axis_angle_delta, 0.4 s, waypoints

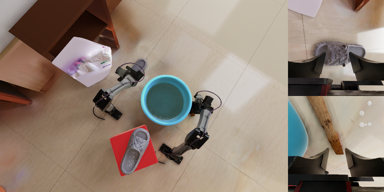R 392 -262 30, 6 23 -97, 55 -82 -15, 59. L 321 358 98, 26 72 -64, 95 -5 32, 86. Camera 67 30 1341, 15 9 -99, 58 -82 1

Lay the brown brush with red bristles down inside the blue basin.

right position: 0.0 0.1 -0.4; rotation: -0.53 0.85 0.00 0.7; gripper: 0.0
left position: 0.2 -0.2 -0.5; rotation: 0.20 -0.80 -0.56 0.5; gripper: 8.7
